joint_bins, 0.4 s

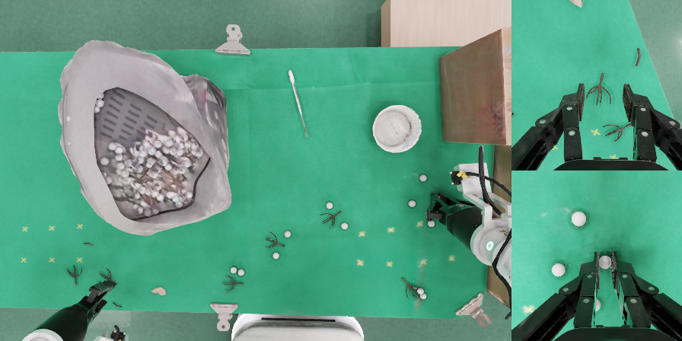R joints -89 72 91 41 -106 -62 113, 487 -216 18, 13 0 -99, 8 -100 1, 13. L joints 78 -24 -61 -67 77 50 30, 264 501 58, -1 1 -100, -89 46 1, 41. Camera 625 126 889, -10 6 -99, 2 -100 -6

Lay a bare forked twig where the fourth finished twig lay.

134 124 128 140 128 121 135 9 145 119 126 142 119 117 136 60
